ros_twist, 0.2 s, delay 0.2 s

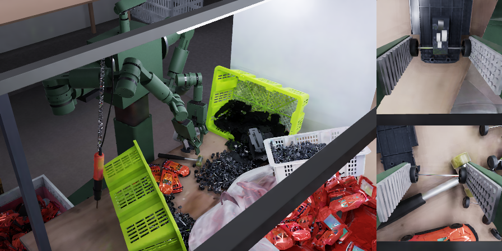R 337 35 60, 6 32 -95, 99 -11 3, 59. L 280 145 23, 1 -8 -100, -100 -9 0, 59. Camera 1213 -1298 1292, -46 68 -56, 83 56 0

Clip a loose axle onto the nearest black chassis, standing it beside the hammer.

right_twist: {linear: {x: -0.079, y: 0.043, z: 0.012}, angular: {x: 0.14, y: 0.03, z: 0.33}}
right_gripper: {position: 0.048}
left_twist: {linear: {x: 0.000, y: 0.000, z: 0.000}, angular: {x: 0.00, y: 0.00, z: 0.00}}
left_gripper: {position: 0.044}
